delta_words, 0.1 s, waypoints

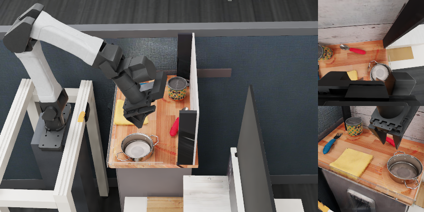R -67 1000 910, 46 88 -8, -15 -1 -99, 41. Camera 1093, 0 72 70, 100 1 0

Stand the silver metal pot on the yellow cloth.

R left 12 down 21 away 1 tipaway 1 tipleft 3 close 1
